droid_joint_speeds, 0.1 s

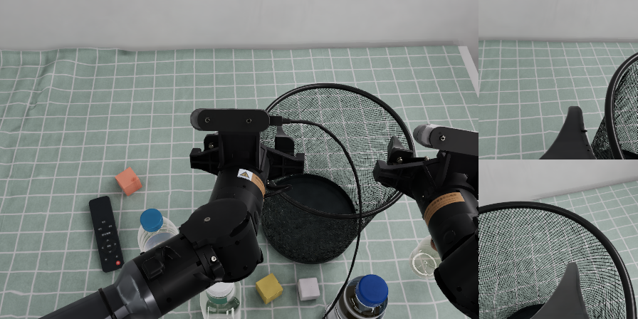R joints 28 61 -55 -51 41 69, 334 -233 310, 89 -10 -45, -16 -98 -10, 61. L joints -60 97 -89 59 50 -79, 370 -17 304, 87 -18 -45, -15 -98 10, 61. Camera 15 15 813, 53 -2 -85, -3 -100 0

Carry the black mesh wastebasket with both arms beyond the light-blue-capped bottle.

[-0.19, 0.16, 0.12, -0.15, -0.32, 0.17, 0.40, 0.08, 0.14, 0.03, 0.11, -0.15, -0.16, 0.40]
